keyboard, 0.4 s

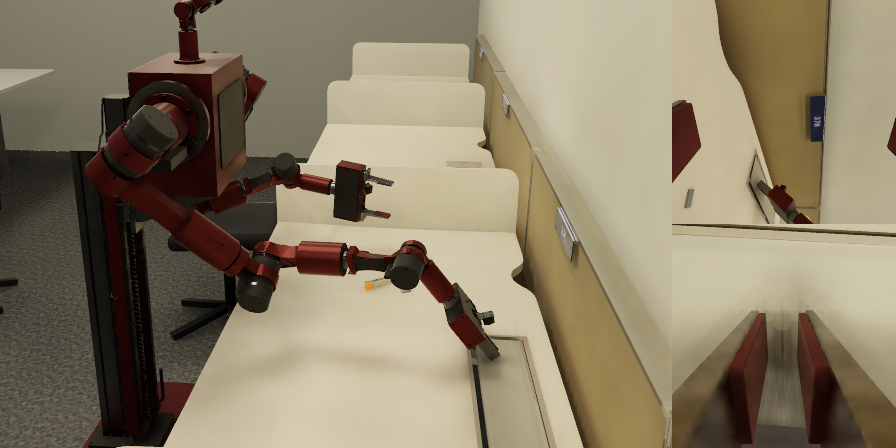R 338 852 1529, 62 78 -2, -3 -1 -100, 14. L 139 686 2075, 93 10 -35, 6 -99 -13, 92. Camera 871, 0 34 94, 100 0 0

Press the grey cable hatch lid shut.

R> a3 r10 z26
